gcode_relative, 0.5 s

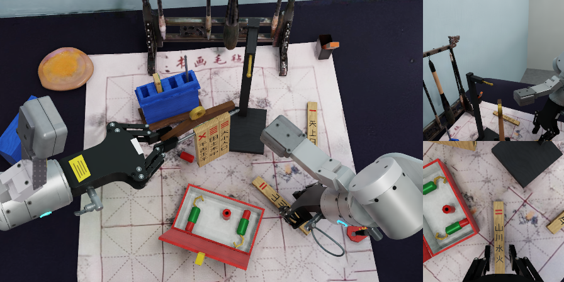R 387 -95 48, 28 25 -93, 65 -76 -1, 27. L 427 92 244, 43 -87 -23, -90 -45 -1, 8. Camera 164 52 808, 41 -3 -91, -6 -100 0

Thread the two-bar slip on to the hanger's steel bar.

T1 G91 G1 X8.0 Y5.8 Z-22.8 A-0.2 B-0.3 C-0.3 S27.0
T2 G91 G1 X0.0 Y0.0 Z0.0 A0.0 B0.0 C0.0 S0.0
